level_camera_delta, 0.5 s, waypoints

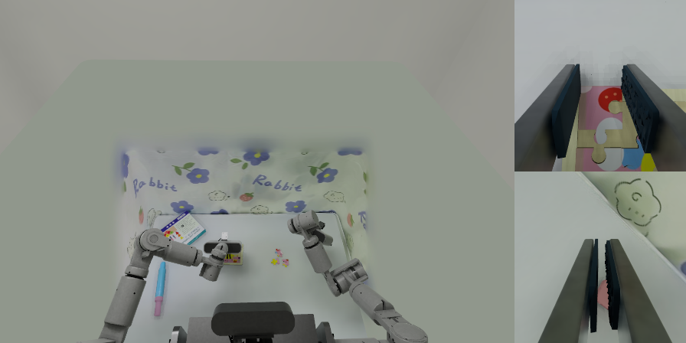R 343 1130 634, 59 75 29, 67 -26 -69, 4. L -125 1221 645, 0 82 58, 100 0 1, 27. Camera 1239, 2 74 68, 100 -2 0

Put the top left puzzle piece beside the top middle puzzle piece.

R500500500500500500499 L573435502488542500494
